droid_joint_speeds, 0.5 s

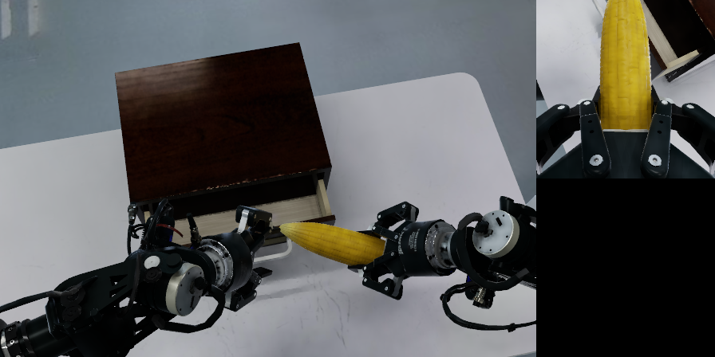R joints 104 -64 -26 115 84 -27 -14, 338 -153 236, 31 50 -80, 89 -46 6, 50. L joints -89 28 -15 -103 -32 41 43, 357 -14 279, 27 -52 -81, 78 -37 50, 61. Camera 98 40 1155, 39 -8 -92, -20 -98 0

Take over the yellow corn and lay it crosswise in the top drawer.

[0.07, 0.05, -0.06, 0.00, -0.04, 0.06, -0.06, 0.88, -0.37, -0.10, 0.29, 0.24, -0.33, -0.13, 0.03, 0.29]
